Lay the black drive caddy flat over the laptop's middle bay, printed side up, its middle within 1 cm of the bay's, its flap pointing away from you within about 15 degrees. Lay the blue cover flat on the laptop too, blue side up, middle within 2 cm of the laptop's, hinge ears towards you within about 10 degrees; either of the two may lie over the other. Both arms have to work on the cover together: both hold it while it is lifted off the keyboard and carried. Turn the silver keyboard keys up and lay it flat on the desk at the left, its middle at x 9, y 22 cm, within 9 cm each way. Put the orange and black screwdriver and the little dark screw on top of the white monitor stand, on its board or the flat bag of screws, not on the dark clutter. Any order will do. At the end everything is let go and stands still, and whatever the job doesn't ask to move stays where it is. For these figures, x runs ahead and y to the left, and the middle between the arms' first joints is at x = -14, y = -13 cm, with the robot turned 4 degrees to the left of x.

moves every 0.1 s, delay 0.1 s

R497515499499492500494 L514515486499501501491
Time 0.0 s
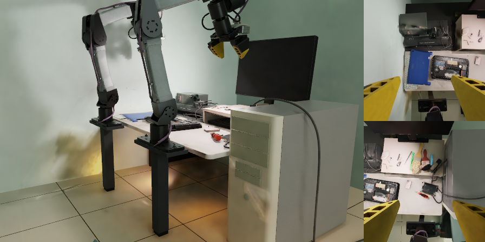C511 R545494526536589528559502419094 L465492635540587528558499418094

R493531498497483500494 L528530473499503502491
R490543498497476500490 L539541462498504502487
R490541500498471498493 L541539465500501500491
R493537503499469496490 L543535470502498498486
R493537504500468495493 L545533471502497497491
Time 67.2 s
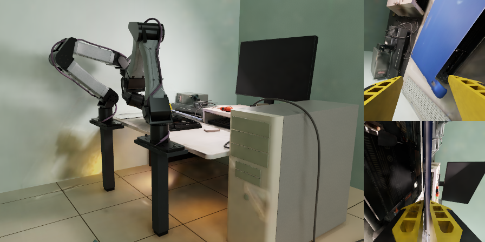C511 R488549575584532544529405515006 L464542613564574522462555426084

R498506498496500507505 L508497541487485505491
R497509497494499510500 L513509548481476506491
R496512497492499513505 L517514554479469505488
R496512496492499515500 L518512561481463503492
R494511496491499517505 L517511566484459503489
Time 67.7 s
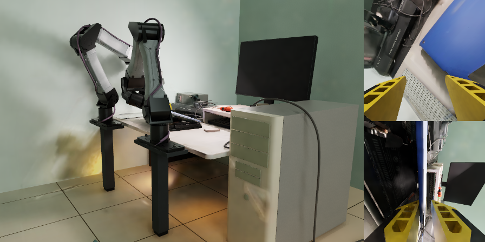C511 R487551575582538544533407518019 L467544630548586518476533408070

R494510496491499518500 L516513567484457504492
R494510496490499519500 L515518565484457505489
R494511495490499520500 L512522563483456506493
R493511494489499520506 L508525560482456507489
R492510494489498519506 L506527557481456508492
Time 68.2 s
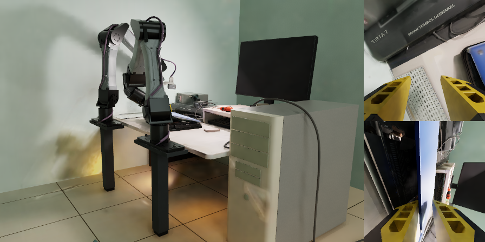C511 R486554575574554540548416524024 L475553656532593518522512403053

R491509494490498517500 L500520537485467507495
R490508494491497515500 L495513516489478506500
R489507493493497513500 L491505498493487505500
R488505492494498512500 L494501496495492503500
R485502491495498510500 L495502498497495503500
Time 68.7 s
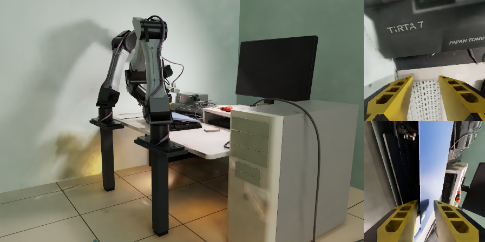C511 R484556574567566535558425531028 L477559669522596514551501414047

R482500490496498508500 L496501499498496502500
R481492489498499507500 L497501500498497502500
R480485488498499507500 L497501500499497502500
R483472489499500507500 L498501500499498502500
R486465488498501506500 L498502500
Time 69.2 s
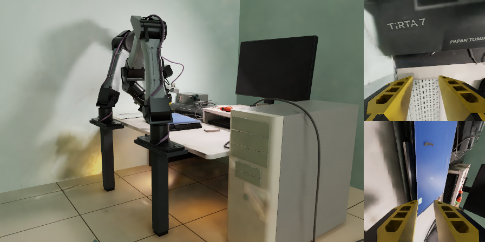C511 R479554572564568535560427533028 L476559669521597513553500415047

R491471487497501505500 L499502500
R495482486495501504500
R499495485494500504500
R499500487494500504500
R498501490496500504500
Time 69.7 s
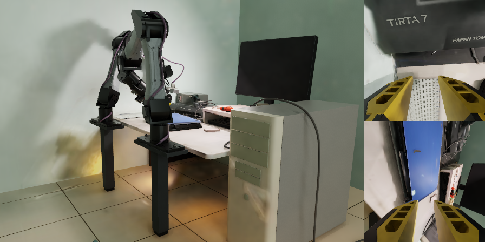C511 R477544571564569535561427531028 L476559669519597513554500416047

R497501492497500505500
R496501493497499505500
R496501494497499505500
R496501495497499505500
R497502496498499503500
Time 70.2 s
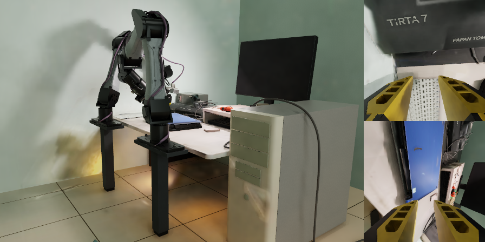C511 R476543570562570534563429532028 L476559669519597513554500416047

R498503497
R499502498
R500502499
R501501499
R501501499
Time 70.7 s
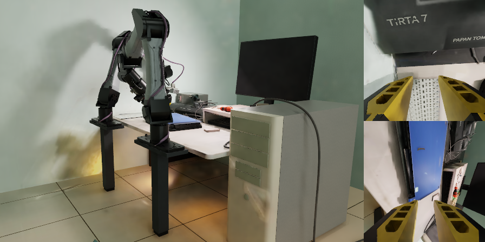C511 R475544569560572534565431533028 L476559669519597513554500416047

R501501499
hold
hold
hold
hold
hold
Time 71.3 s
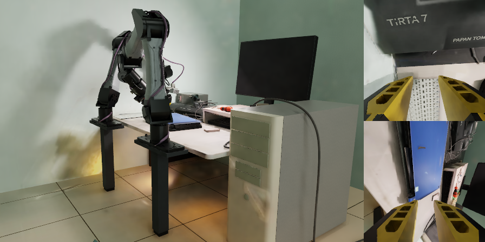C511 R476544569560572533564431534028 L476559669519597513554500416047

L500510500
L500520501500499500500
L499527500
L497531498
L497525497
L498516499
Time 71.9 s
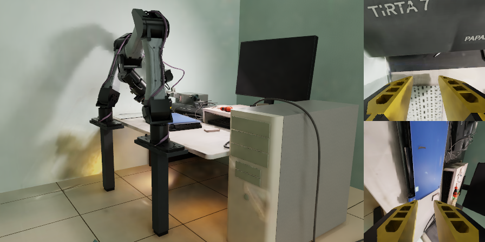C511 R476544569560572533564431534028 L476565669519597513554500416047

L498509499
L497506498
L492506493
L487506490
L482505486
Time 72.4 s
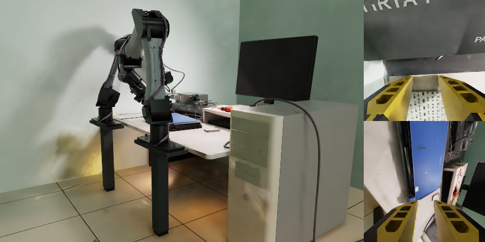C511 R476544569561572533564431534028 L477568670520597514554501416047

L478505483
L473505480497498503500
L471505478497499503500
L470504477497500503500
L470504476497500504500
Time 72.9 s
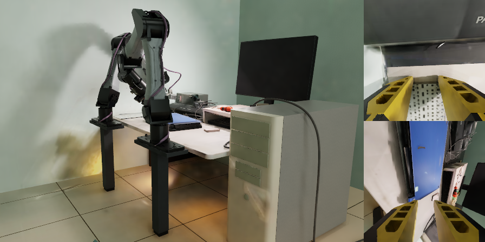C511 R476544569561572533564431534028 L472568667523596516556501417047

L471504477497500504500
L471504476497501504500
L471504477497501503500
L471504477497501503500
L474504479497501503500
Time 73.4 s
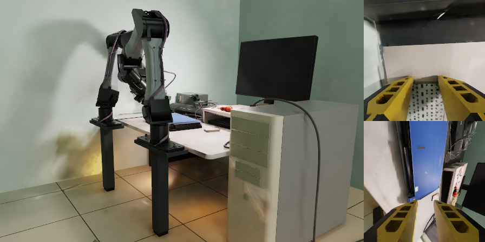C511 R476544569561572533564431534028 L465568662522596515556500417047

L478504481497501503500
L485496481498501503500
L491488480498501503500
L490479474497497504500
L489471472497494505500
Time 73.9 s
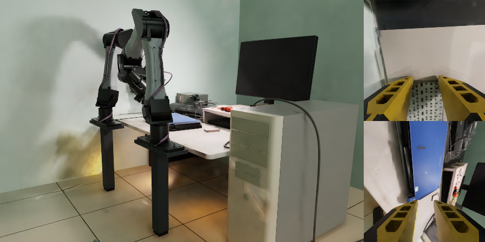C511 R476544569561572533564431534028 L460567658521597514556500417047

R500501502500501502500 L473477466496485508490
R499501503501502503500 L457488462495478511490
R491507519507510516505 L443499457493472513487
R482512535514518530505 L437503456492469514492
R474515552520524541505 L435502458494468515488
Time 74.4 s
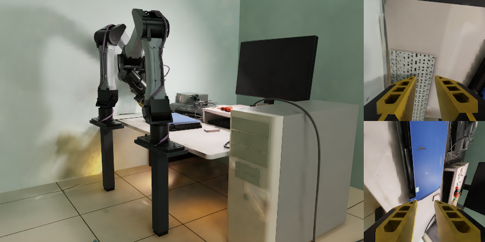C511 R475545570558574533568433530031 L451560647510599513570503429032

R469517561522527547500 L437501459495468515492
R465517564522527550500 L438501458495468515489
R464513567523526552500 L438501457494468515492
R463507571523526554506 L437502456494468516490
R464502574524525555506 L438502454494468516494
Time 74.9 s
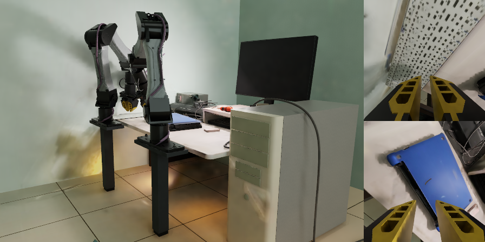C511 R468550589528588539596475489036 L429560634491599508591512460013

R465496578524524556506 L440502453494469516489
R466491579524523557500 L443501454494471516492
R468484580524521558505 L460500465495480512500
R471478581524519558500 L476500475496489509500
R473479574522515552500 L488500484497496506500
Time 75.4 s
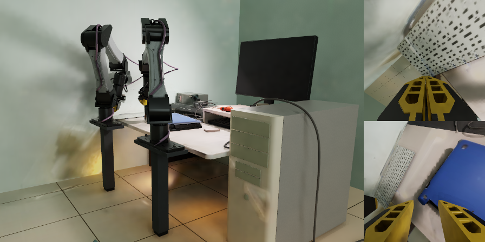C511 R461552613491581558582539459045 L411561622476597498597524492000

R474482567520512545500 L491501486497497504500
R473493552515506531500 L492501487497498504500
R474503541512502520500 L492501487497498503500
R479504532509500512500 L493500489497499503500
R483503525508499508500 L495500493
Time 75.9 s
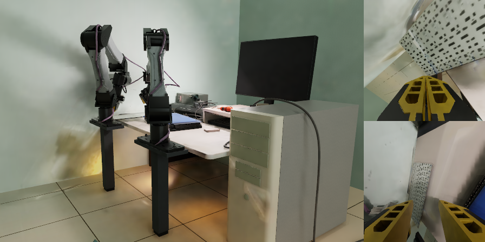C511 R455554630473565571553572455045 L410561620473596495596527494000

R486497520507498506500 L498500497
R490493517507498505500
R493492515506498504500
R493494513506498504500
R493495512505497503500
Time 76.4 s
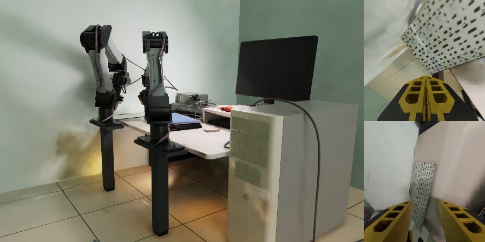C511 R453555632472562573550574456045 L409561619471596494596528494000

R493496512505497503500
R494497510504498503500
R497498506503498502500
R498498503
R500498501
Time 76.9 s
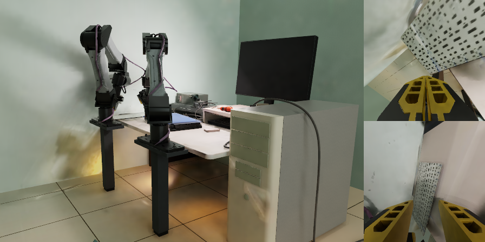C511 R451554635469559575549577460045 L409561619471596494596528494000

hold
hold
R502501500
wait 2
L500510501
L501519502
L501521503
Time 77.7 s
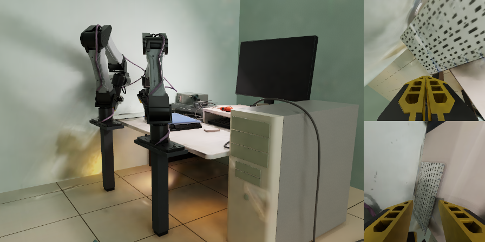C511 R450554635468558575549578461045 L409561619471596494596528494000

L501518506
R500502499 L502512509504500499500
L502509508504500499500
R500502499 L502508506503500499500
L502507505503500499500
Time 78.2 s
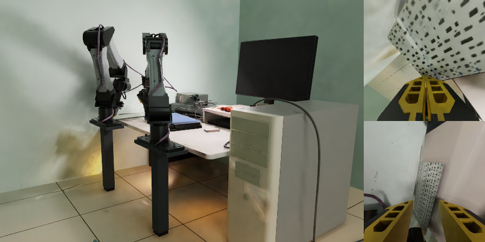C511 R450554636468557575549578461045 L408568618471595492596529494000

L502506505
L502504504
L502503504
L502503504
L502503504
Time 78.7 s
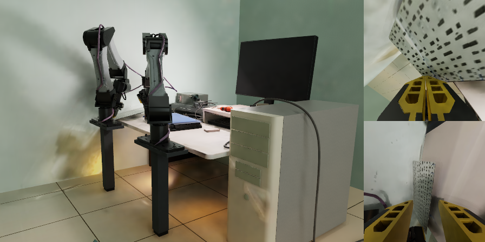C511 R450554635468558575549578461045 L408569618471595493595529494000

L502503503
L502502503
L502501502
L502500502
hold
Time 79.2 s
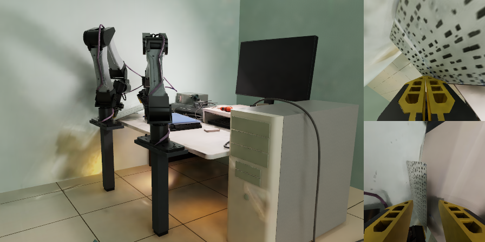C511 R450554635468558575549578461045 L408569619471595493596529494000

hold
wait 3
R497501507504500501500
R493501514508499502500
R491505518509499502500
R490505519510498503500
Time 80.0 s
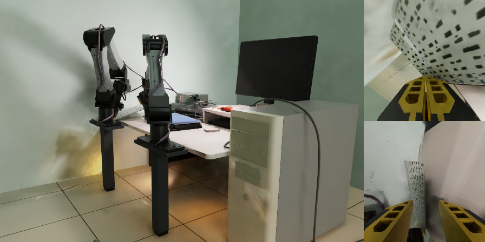C511 R450557636468557575549578462045 L408569619471595493596529494000

R491498515508498502500
R493492510506499502500
R491490510504499501500
R489492513504499501500
R487494515503499501500
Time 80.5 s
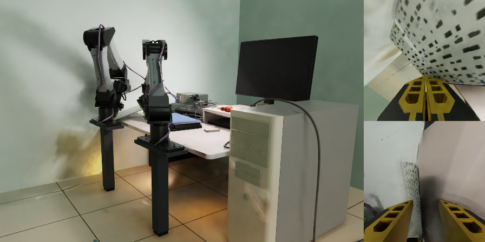C511 R449560640467554577549580465045 L408569619471595493596529494000

R487498514
R488500514
R489500513
R492499509
R495498505
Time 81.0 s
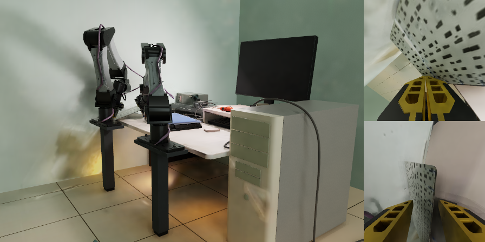C511 R445560646465552578549581468045 L408569619471595493596529494000

R497498503
R497498502
R496497502501501502466 L499500497498500500500
R495496502501501503466 L498499493497500501500
R493495502500500510479 L498487490495500501500
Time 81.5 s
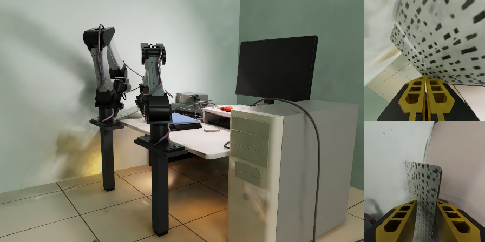C511 R445560647465552578549581468030 L409569619471595494596529494000

R494499500497500516490 L498477486494500501500
R495501500495500520490 L501469487495500499500
R496504499493500522494 L503466487495500498500
R496505499494499521491 L509459492498504494514
R497507499494498519494 L514452497501507491509
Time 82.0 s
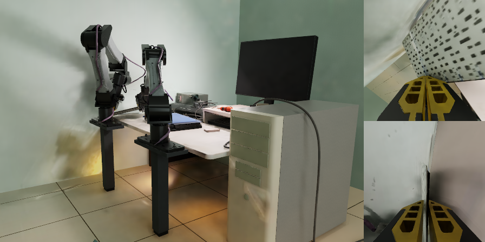C511 R442557648456544578534589469005 L410559622472596498596528496001

R499509498495498512500 L519443502506511488516
R500505499498499506500 L521438505509514487508
L521436503511516488517
R498498500 L521435502512517488512
R498498500 L521435497512518489517
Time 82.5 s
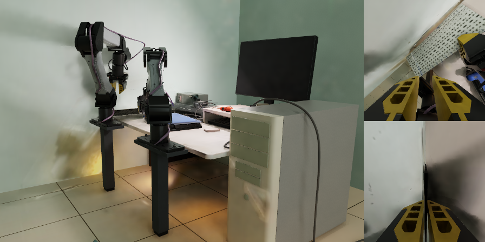C511 R443560648451543576524590464004 L418536630490598518599512490024

R499498500 L520434496513518489512
R499498500 L520434492514519490517
R499498500 L519434489515519490511
R499498500 L519434485516519490516
R499498500 L519434483517520491511
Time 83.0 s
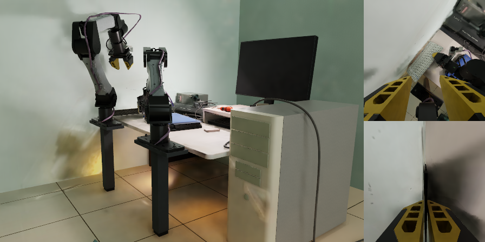C511 R442560647450543576524590464004 L427503633515588546596499470054

R499498501 L518434479518519491517
R500498501 L517434477519519492512
R500498501 L512444478517516494512
R500498501 L508453481515512496507
R500498500 L504476486509508499500
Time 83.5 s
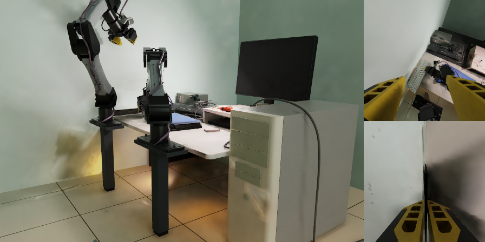C511 R442560648450542576524591465004 L434474628537568564587498451078

L502493492503504500500
L500504496499502502500
L499505498
L499504498
L499504499
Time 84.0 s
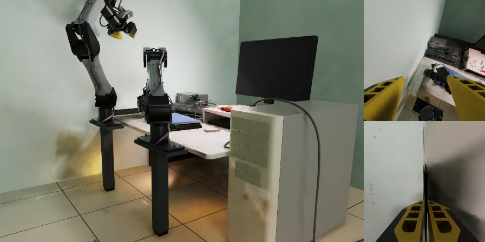C511 R442560648450542576524591465004 L435469625541563566585499448080

L499503499
L499503499
L499503500
L499502500
L499502500
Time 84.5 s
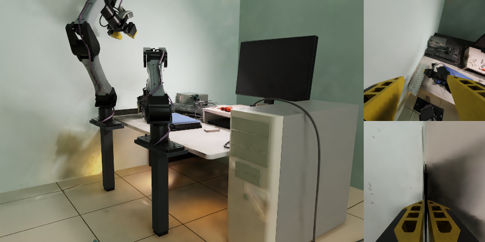C511 R442560647450542576524591465004 L435469625541564565585500447080

hold
hold
hold
hold
hold
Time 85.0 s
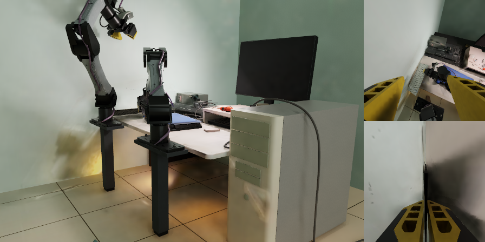C511 R442560647450542576524591465004 L434470625540564565585501447080

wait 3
R501491501502500501497
R502484501504500501497
R503467498511500499497
R505450496516499496497
R508427495528496486497
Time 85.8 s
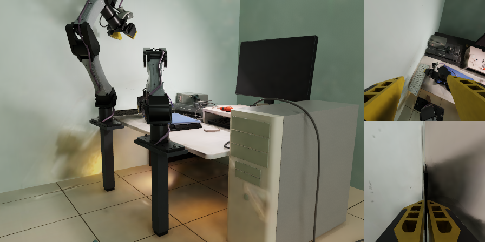C511 R442560646450541576524591466004 L434470625540564565585501447080

R510406497539493476497
R511402497546491466497
R512408497547492459497
R511424496545493455497
R510437494542494452497
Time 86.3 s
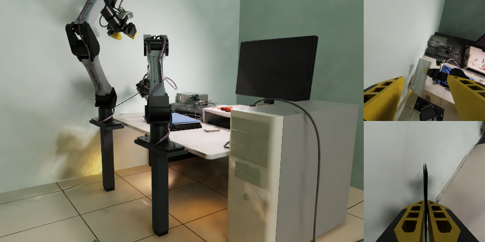C511 R445533643451523584552585507004 L434470625540564565585501447080

R509448494539496450497
R508452494537497449497
R506457495536497448497
R505461495535496447497
R502471495532496445497
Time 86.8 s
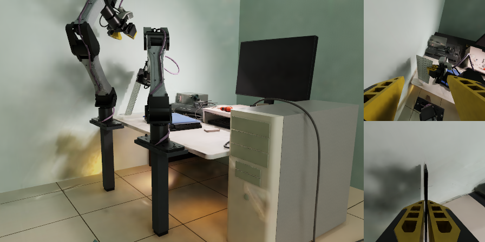C511 R446519641453514587585533541004 L434470625540564565585501447080

R501480495530495444497
R499491495527495443497
R498500496524494442497
R495511497521492442497
R492517497519490441497
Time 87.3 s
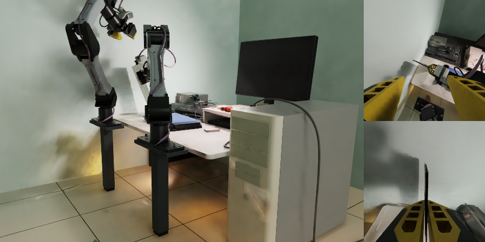C511 R447516640455515588579461547004 L434470625540564565585501447080

R490524498517487442497
R489531500516485442497
R488541503514483442497
R488550505511481443497
R485564506505479447497
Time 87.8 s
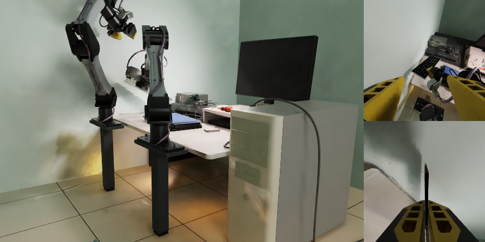C511 R444526639454529584526414543004 L434470625540564565585501447080

R484572505500479451497
R484568505495483464497
R486561504491488476497
R489542504492493486497
R492525505495496491497
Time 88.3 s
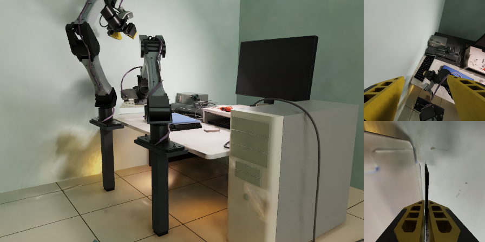C511 R439548641455550574478413545004 L434470625540564565585501447080

R495517504498498495497
R496517504499499497497
R497518501498499497497
R498518499497499496497
R500519496493499494514
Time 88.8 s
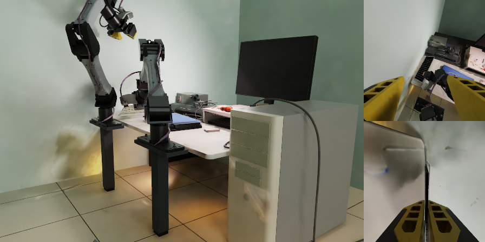C511 R438556641457556571472417548004 L434470625540564565585501447080

R502522492488499492508
R503525489485499490515
R503528487483499490508
R503531485482499490511
R504532484481499490506
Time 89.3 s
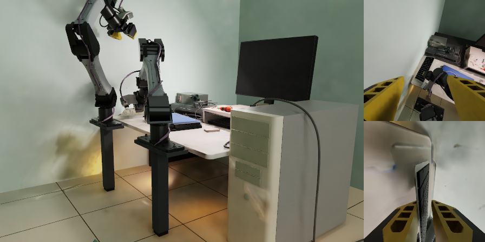C511 R439558640461564566467423554022 L434470625540564565585501447080

R504530484481499490500
R504527484482499490500
R503523485483499491500
R502522485484499491500
R501520487487499493500
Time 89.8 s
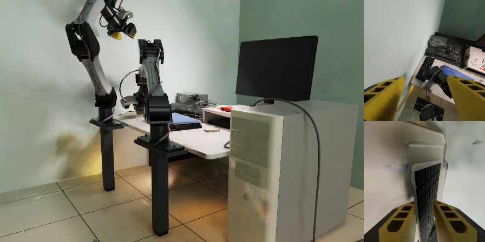C511 R440562639467575557461434564026 L434470625540564565585501447080

R501518487489499494500
R502516486491498495506
R502514486493498496506
R506510480493498497500
R509506473492498497500
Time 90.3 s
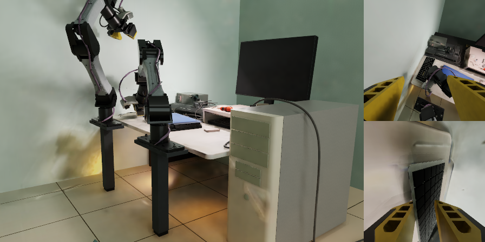C511 R441563637470579553458439567031 L434470625540564565585501447080

R512489468491499497500
R512466468492499498500
R510450472494499498521
R511443475496499499521
R510451480497499499519
